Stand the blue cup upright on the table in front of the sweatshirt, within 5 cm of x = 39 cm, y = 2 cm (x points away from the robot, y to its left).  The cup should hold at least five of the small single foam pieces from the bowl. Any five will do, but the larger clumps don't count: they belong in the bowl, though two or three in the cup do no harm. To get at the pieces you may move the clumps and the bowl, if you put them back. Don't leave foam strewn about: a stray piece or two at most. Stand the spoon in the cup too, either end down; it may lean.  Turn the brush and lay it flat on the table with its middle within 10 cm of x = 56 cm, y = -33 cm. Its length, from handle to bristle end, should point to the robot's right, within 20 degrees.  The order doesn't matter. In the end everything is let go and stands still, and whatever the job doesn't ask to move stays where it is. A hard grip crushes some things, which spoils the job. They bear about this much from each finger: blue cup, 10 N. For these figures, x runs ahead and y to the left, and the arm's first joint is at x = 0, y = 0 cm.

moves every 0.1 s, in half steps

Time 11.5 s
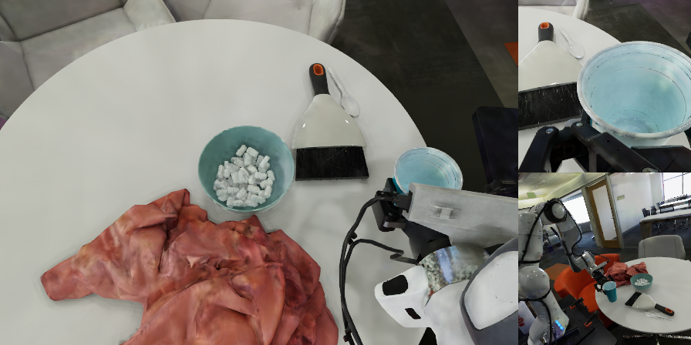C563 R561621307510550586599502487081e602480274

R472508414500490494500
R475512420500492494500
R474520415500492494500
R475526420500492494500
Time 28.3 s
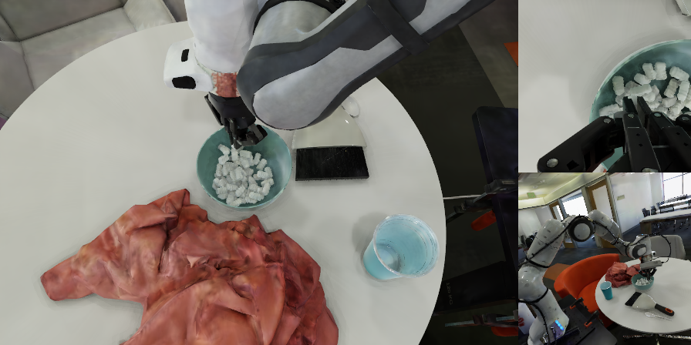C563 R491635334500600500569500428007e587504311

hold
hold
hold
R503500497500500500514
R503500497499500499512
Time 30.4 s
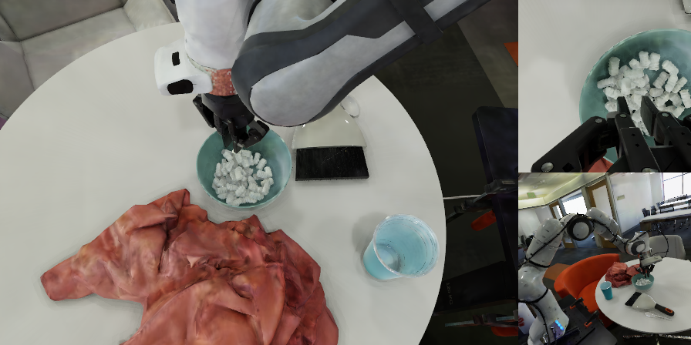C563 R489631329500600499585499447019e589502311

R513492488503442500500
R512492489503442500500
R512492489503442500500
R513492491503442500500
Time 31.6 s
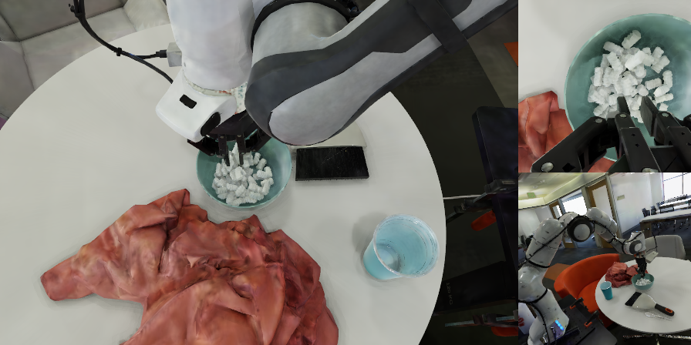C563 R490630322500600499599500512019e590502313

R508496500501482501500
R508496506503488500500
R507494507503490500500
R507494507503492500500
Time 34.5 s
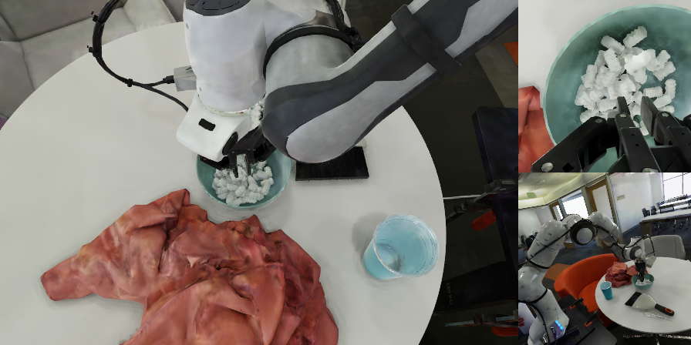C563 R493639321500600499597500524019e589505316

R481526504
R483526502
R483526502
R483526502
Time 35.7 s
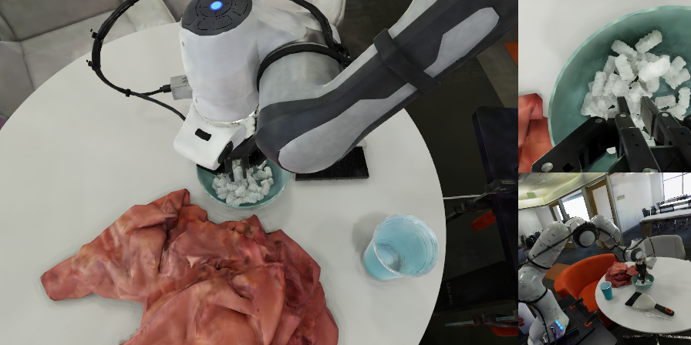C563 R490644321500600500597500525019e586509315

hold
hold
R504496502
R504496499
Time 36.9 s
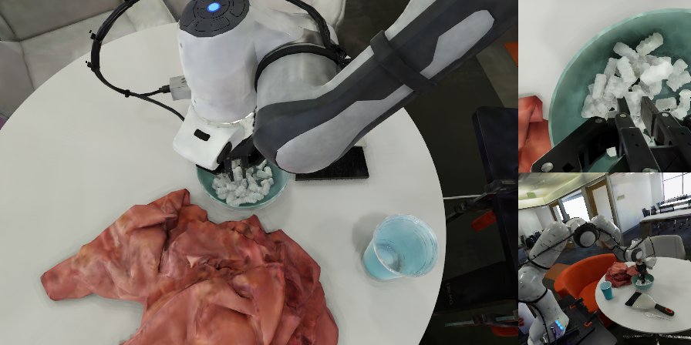C563 R490644322500600501597499525019e586510315

R501496499499500501481
R501496499499500501481
R501496499499500501484
R501498499499500501491
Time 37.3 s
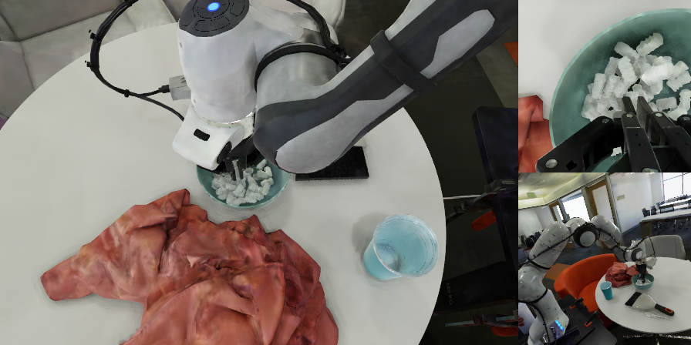C563 R490644321500600501597500525009e586510315

R501498499500500500491
R503500500500500500491
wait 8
R501478499
R500458500
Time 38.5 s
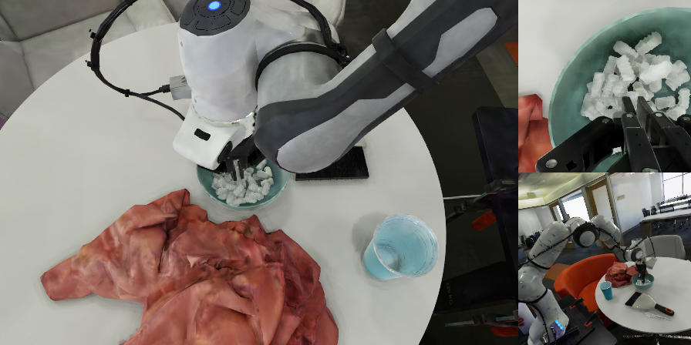C563 R490643321500600500597500525009e587508315

R506416497
R512382495
R539368480499512499491
R564366466497524497491
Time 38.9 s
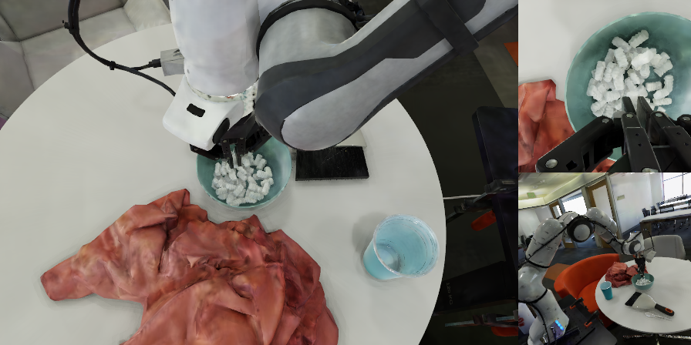C563 R491628321499600501597501524009e592500314

R584394455497532497491
R595420450500536497491
R597442449500538497491
R595460447500536500491
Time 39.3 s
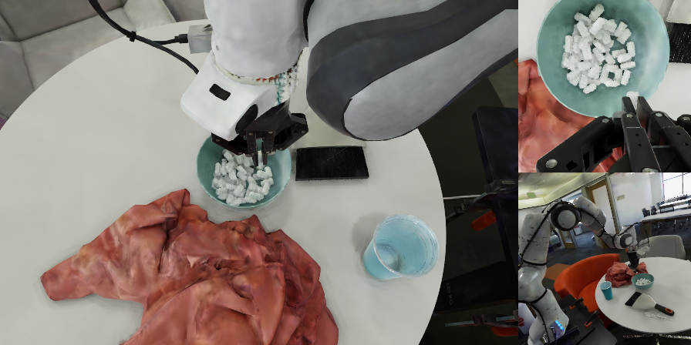C563 R503616314501600500599499510009e601486308

R591472448499534501491
R590480450500534503491
R588484448498534504491
R586488448500534506491
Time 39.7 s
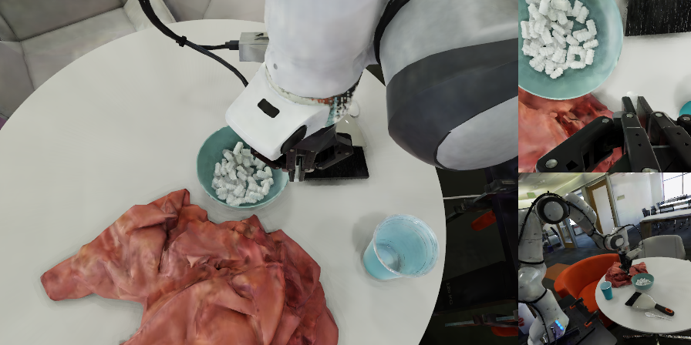C563 R516614306502600500600498497009e609478303

R586488448500534506491
R583488448501534504491
R581488449501534504491
R577486448500534506491
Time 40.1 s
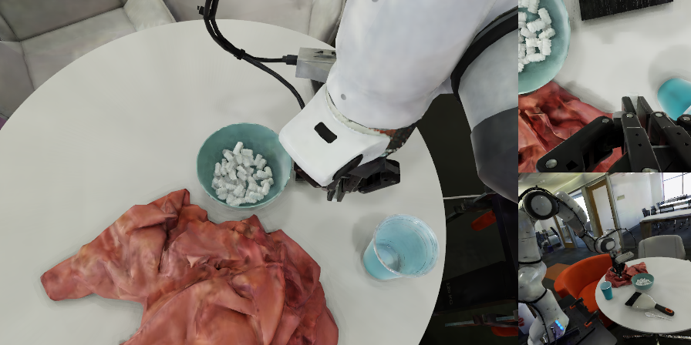C563 R530615299503600500599497484009e617472297

R576486446500534506491
R576486446501534507491
R569486447503532506491
R547484459503524506491
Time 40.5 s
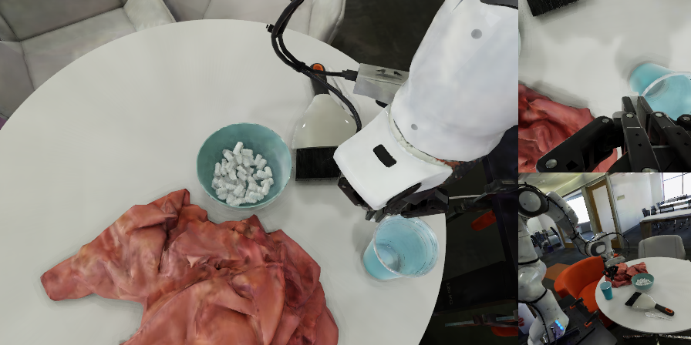C563 R543615292503600500596497472009e624468292

R535484465501522507491
R525484468501520507491
R521484470501520507491
R514486471501518507491
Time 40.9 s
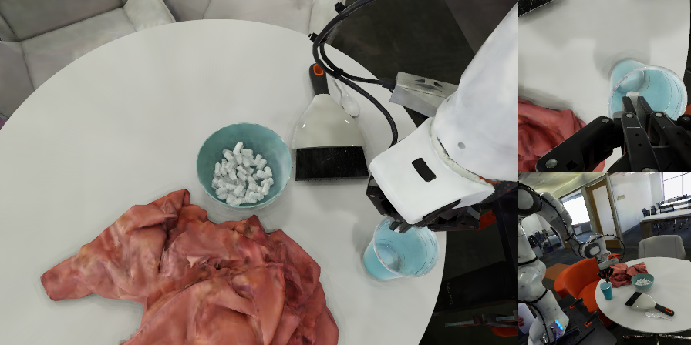C563 R551615289503600500594497465009e629465287

R507484472501516507491
R501484475498514507491
R497486476498514507491
R495486477498512507491
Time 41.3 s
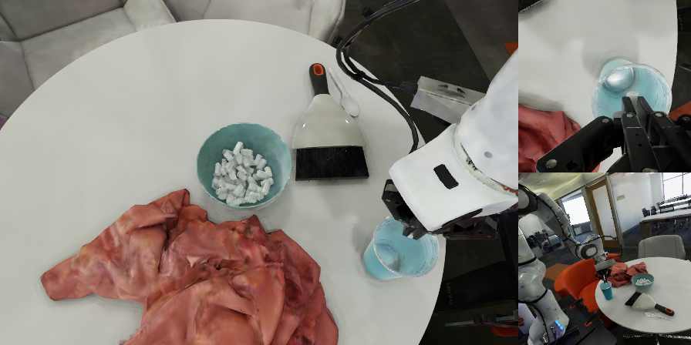C563 R554615287503600500592497461009e632465285

R494486476500512506491
R494486476500512506491
R487486477500510506491
R482486481498508507491
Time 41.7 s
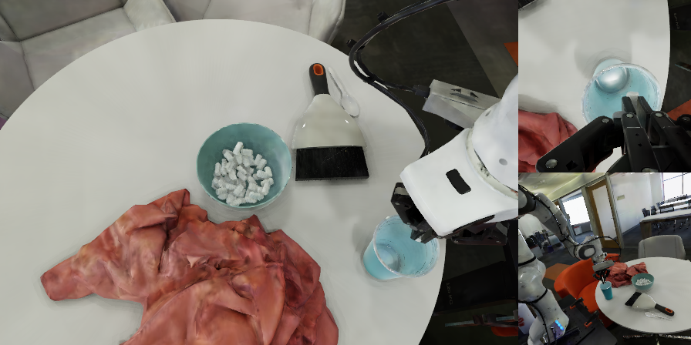C563 R557615286503600501591497459009e634464284

R477486484498508507491
R475488485498506507491
R475488485498506507491
R475488485498506507491
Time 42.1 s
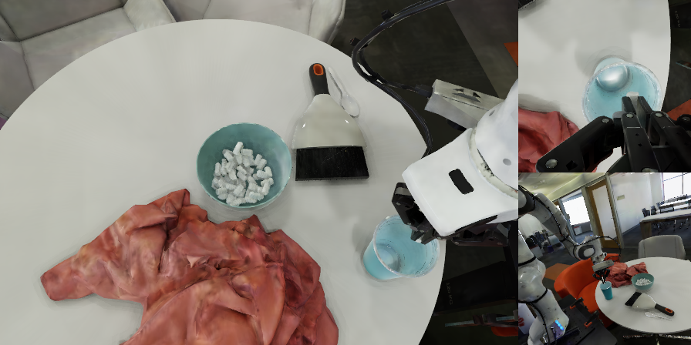C563 R556614285502600500591498458009e634464283

R479490486500506506491
R483492491
R489494497
R493498501
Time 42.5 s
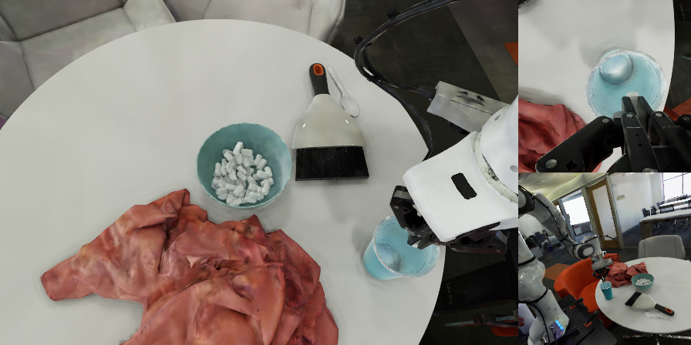C563 R554613283500600500590500456009e635464282

R496500504
hold
hold
hold
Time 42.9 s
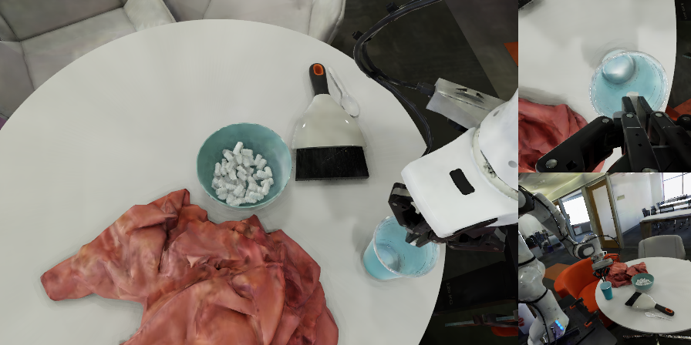C563 R554613284499600500590501456009e635464283

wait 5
R500514500
R500526503
R500552503
R496574501
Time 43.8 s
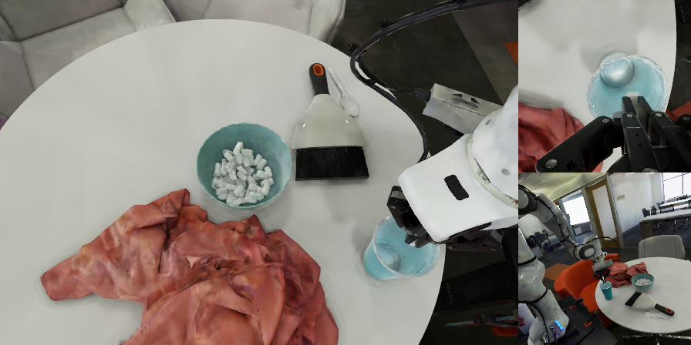C563 R555616284500600501590500457009e631465285

R496582498
R496580496
R493560493
R489540491
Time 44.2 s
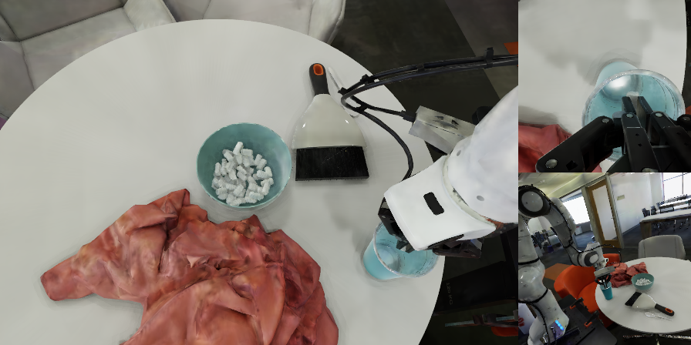C563 R556627285501600501590499457009e622469291

R486522491497500503514
R488510492498500504510
R489502494498500504510
R492498497500502503508
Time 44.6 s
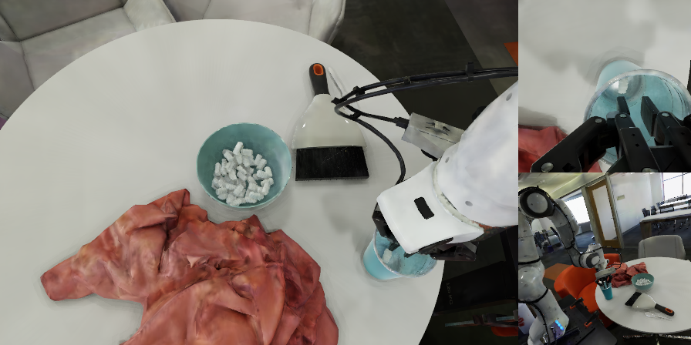C563 R555629285502600500590499457019e619470292

R490452498
R489408500
R475400515500512503500
R466404534504524502500
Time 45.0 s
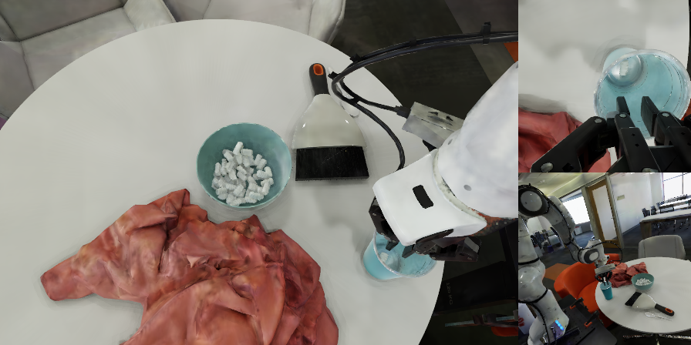C563 R551621284500600498588499452019e624468290

R454434553504532502500
R444464560503540500500
R450484552500536497500
R443496553500534497500
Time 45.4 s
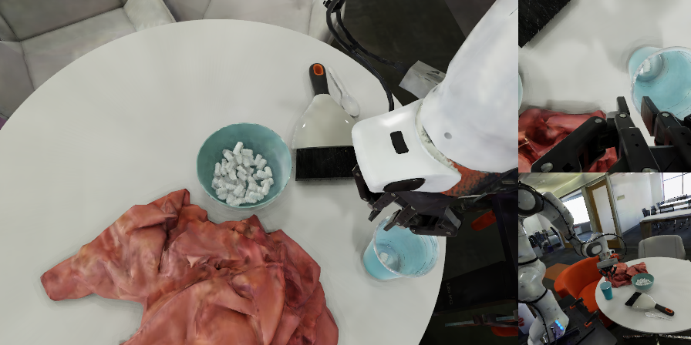C563 R543613291499600501578501438019e626467289

R434504553499534496500
R432506550497532497500
R424508554497536497500
R421508556497540497500
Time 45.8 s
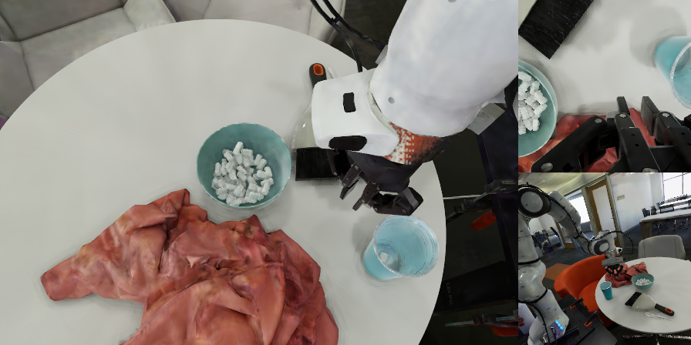C563 R533613299499600500566501425019e621469294

R432508547500534497500
R429508547500534497500
R426506547500534497500
R423504547500534497500
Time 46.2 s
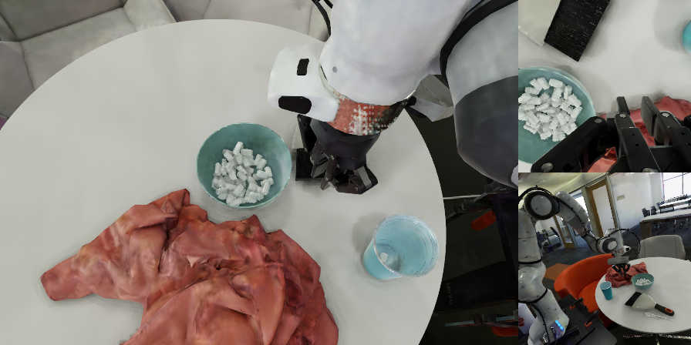C563 R523614306499600500552501415019e614473299

R417508549500534497500
R416512550500534497500
R416516550499532496500
R419530548497536497500
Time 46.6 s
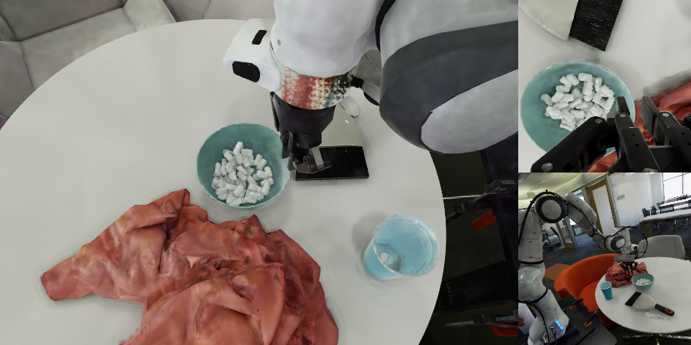C563 R512614314499600500537501407019e607479302

R425542545499538499500
R439544534499534499500
R454548524500528497500
R467544514500520497500
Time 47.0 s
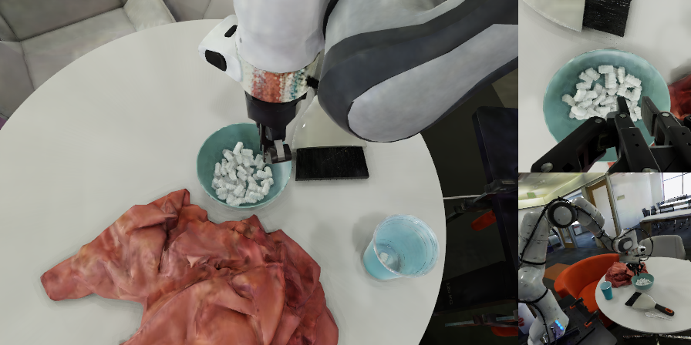C563 R504621320499600500521500402019e600486305

R474540510500516497500
R480534508500512497500
R483528508501510499500
R484522506500508500500
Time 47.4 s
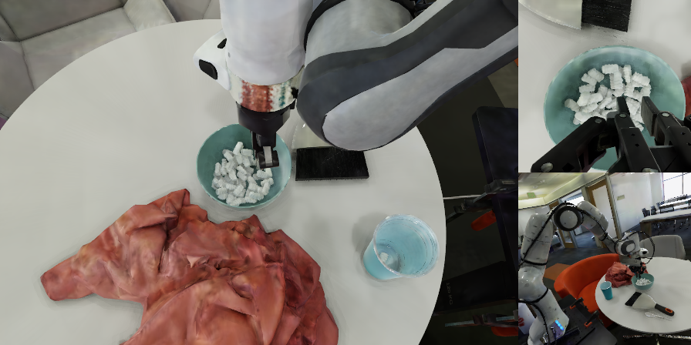C563 R502626321500600500515500401019e596490306

R486518508500508500500
R486516508500506500500
R486516508501506501500
R487516504
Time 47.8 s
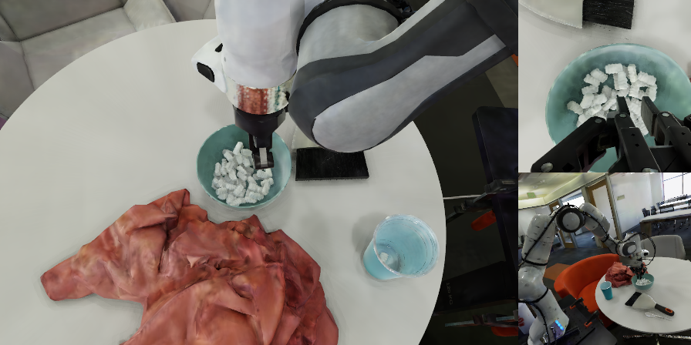C563 R501629322501600499513499401019e594492307

R489510502
R490506501
R491502502
R491500502
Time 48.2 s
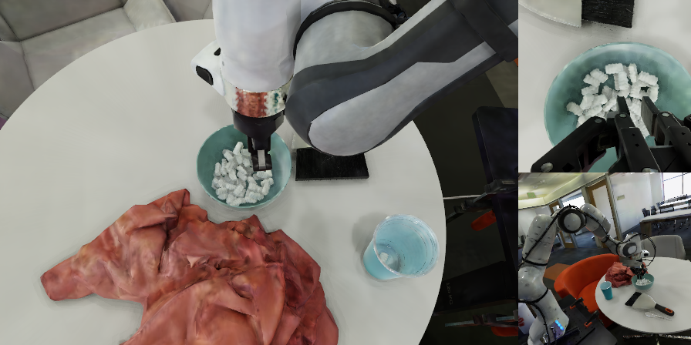C563 R500630321501600499512499401019e594493307

R491500502
R493500501
R496500501
hold
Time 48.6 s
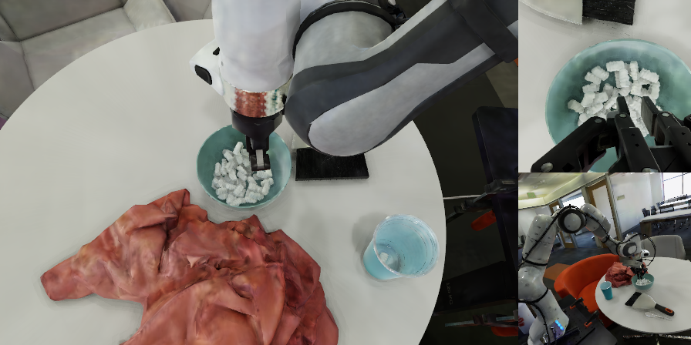C563 R500630322500600500512500401019e593493307

hold
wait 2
R501520501
R504536502
R506548503
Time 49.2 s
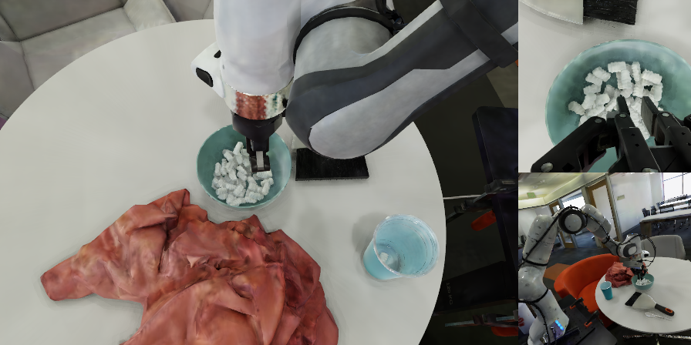C563 R500632322500600500511500401019e593494307

R504542502
R501536501
R499528501
R497522500
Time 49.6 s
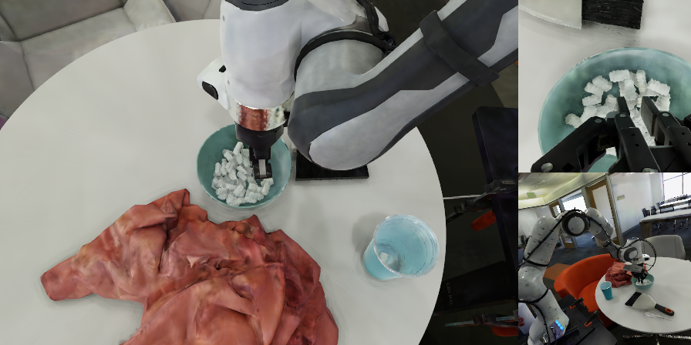C563 R501638322500600500511500401019e591497308

R497516500
R497516500
R497516500
R497516500
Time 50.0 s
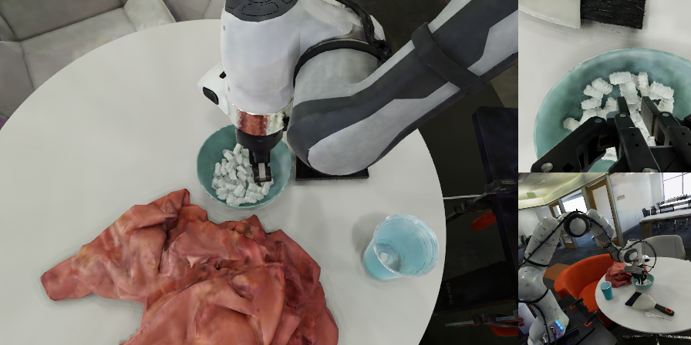C563 R500641322500600500512500401019e590499308

R499516501
R499514501
R499510501
R499504501
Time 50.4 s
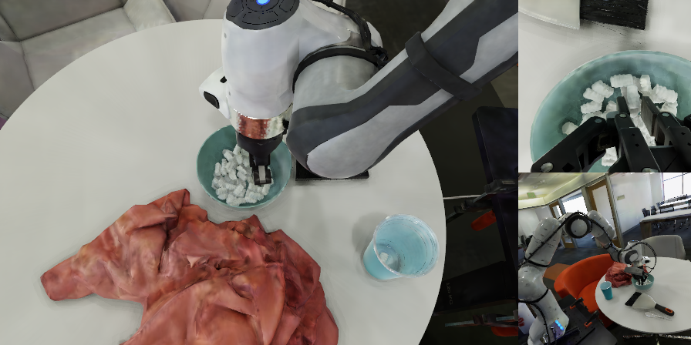C563 R501643322500600500512500401019e589500309

hold
hold
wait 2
R500500500499502499481
R500500500499502499481
